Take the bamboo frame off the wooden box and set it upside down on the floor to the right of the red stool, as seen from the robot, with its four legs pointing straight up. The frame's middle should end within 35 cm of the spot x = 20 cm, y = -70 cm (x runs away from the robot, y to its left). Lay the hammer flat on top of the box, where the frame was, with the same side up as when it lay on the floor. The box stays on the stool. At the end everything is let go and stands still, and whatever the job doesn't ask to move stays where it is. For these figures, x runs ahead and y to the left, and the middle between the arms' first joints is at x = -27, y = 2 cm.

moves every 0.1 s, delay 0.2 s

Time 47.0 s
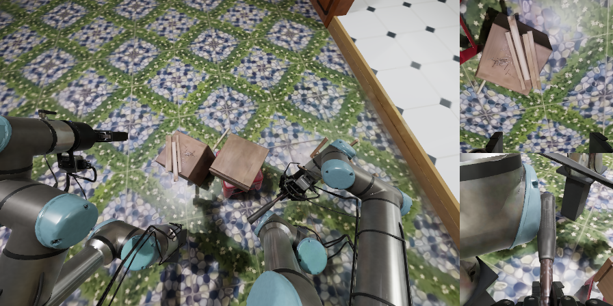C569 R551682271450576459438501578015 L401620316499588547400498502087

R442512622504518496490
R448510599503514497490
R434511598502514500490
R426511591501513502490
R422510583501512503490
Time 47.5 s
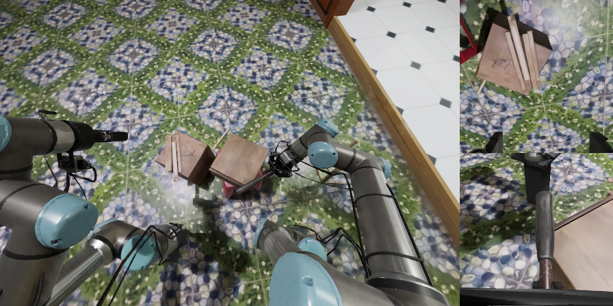C569 R540685300449580469450502587015 L401620316499588547400498502087

R431509567500509503490
R450506545500506502490
R468504527500504502490
R483502515
R492501508
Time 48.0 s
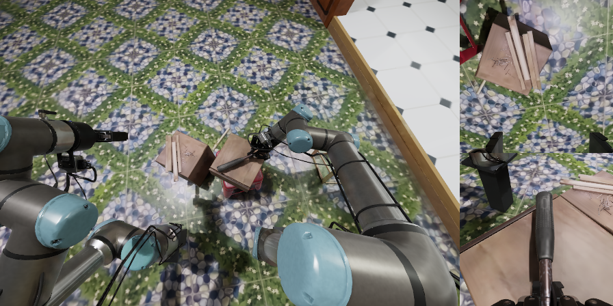C569 R519688322444579475460500592015 L401620316499588547400498502087

R496500504
R498500503
R499500502
hold
hold
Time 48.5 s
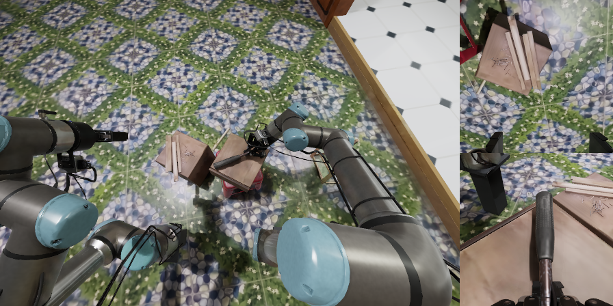C569 R517688324443579476461500592015 L401620316499588547400498502087

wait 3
R501502499
R501505499
R500506499
R500508499
R500508499
R500508499
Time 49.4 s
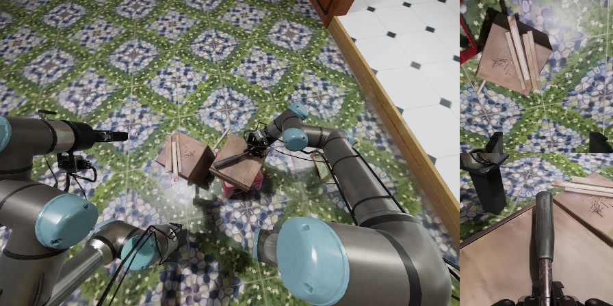C569 R517689324443579476461500592015 L401620316499588547400498502087

R500508499
R500507499
R500506499
R500506499
R500505499
